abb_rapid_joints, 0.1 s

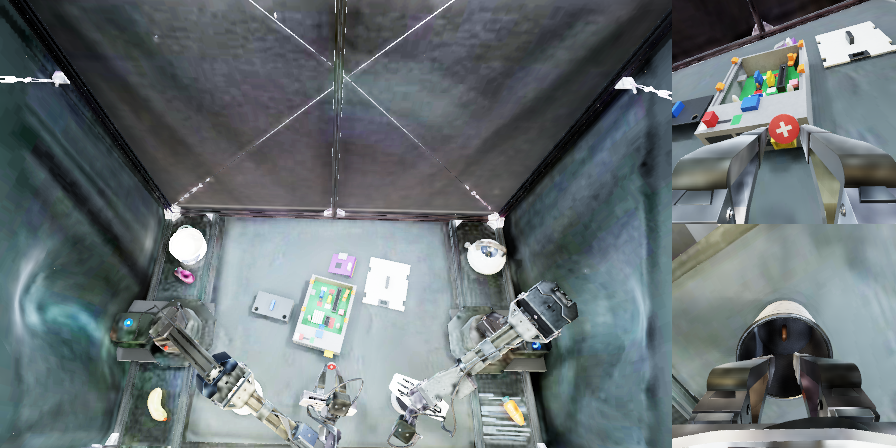R joints 34 -5 32 0 62 -24, -172 -225 93, 1 -1 -100, 50 86 0, 17. L joints -34 54 -31 61 109 -105, -108 -1 93, 95 -8 -29, -17 -95 -28, 23. Camera -227 6 1251, 45 -1 -89, 2 -100 2
T_ROB_R: MoveAbsJ [34.4,-4.6,32.0,-0.5,62.2,-24.0], vmax, fine, tool0;
T_ROB_R: g_MoveTo 17.1;
T_ROB_L: MoveAbsJ [-34.1,53.7,-31.3,60.6,108.8,-105.5], vmax, fine, tool0;
T_ROB_L: g_MoveTo 22.5;

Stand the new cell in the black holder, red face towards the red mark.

T_ROB_R: MoveAbsJ [34.2,-7.4,28.0,-0.3,68.1,-24.3], vmax, fine, tool0;
T_ROB_R: g_MoveTo 17.6;
T_ROB_L: g_MoveTo 8.7;
